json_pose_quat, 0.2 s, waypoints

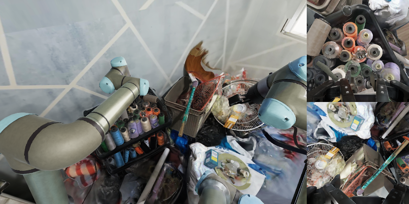R 370 -364 402, 45 1 -89, 0 100 1, 88. L 614 129 203, -5 -15 -99, -100 8 4, 44. Camera -50 47 905, 69 -4 -72, -10 -99 -3
{"right": {"position": [0.370, -0.364, 0.402], "rotation": [0.232, 0.001, 0.973, 0.007], "gripper": 0.088}, "left": {"position": [0.614, 0.129, 0.203], "rotation": [0.069, 0.676, -0.733, 0.038], "gripper": 0.044}}

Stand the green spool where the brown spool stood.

{"left": {"position": [0.601, -0.002, 0.159], "rotation": [0.016, 0.651, -0.759, 0.004]}}
